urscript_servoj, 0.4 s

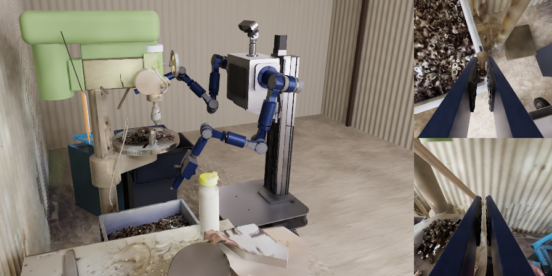R joints -73 117 112 -130 9 75 -39, 661 -272 228, 94 12 -31, 12 -99 0, 4. L joints -101 -94 107 -97 1 78 -2, 609 308 -120, 48 -13 -86, -27 -96 0, 9. Torso joints 507. Base. Camera 1038 1835 702, -34 -88 -34, -93 36 0
servoj([-1.2688, 2.0495, 1.9468, -2.2605, 0.1490, 1.3048, -0.6868]) # right
rq_move(242) # right
servoj([-1.7647, -1.6330, 1.8642, -1.6914, 0.0185, 1.3687, -0.0282]) # left
rq_move(227) # left
set_torso([0.507])
set_base([0.000, 0.000, 0.0000])

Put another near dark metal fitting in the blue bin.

rq_move(243) # right
servoj([-1.7683, -1.5938, 1.8168, -1.4985, -0.0288, 1.1738, 0.0102]) # left
rq_move(255) # left
set_base([0.000, 0.000, -0.0002])
